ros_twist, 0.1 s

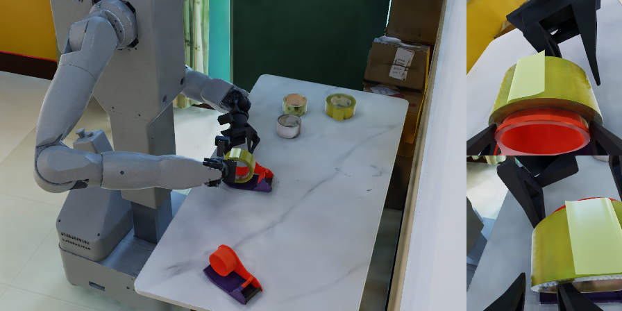R 396 -153 71, -20 80 -57, 97 25 0, 27. L 417 -86 84, 40 -86 -33, -86 -22 -46, 78. Base. Head 0 54. Camera 1114 -1631 1408, -33 71 -62, 91 42 0

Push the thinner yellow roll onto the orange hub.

right_twist: {linear: {x: -0.007, y: -0.007, z: 0.044}, angular: {x: 0.19, y: 0.00, z: 0.06}}
right_gripper: {position: 0.029}
left_twist: {linear: {x: -0.008, y: -0.005, z: -0.011}, angular: {x: 0.02, y: -0.04, z: 0.01}}
left_gripper: {position: 0.068}
cmd_vel: {linear: {x: 0.000, y: 0.000}, angular: {z: 0.00}}
head: {pan: 0.00, tilt: 0.00}
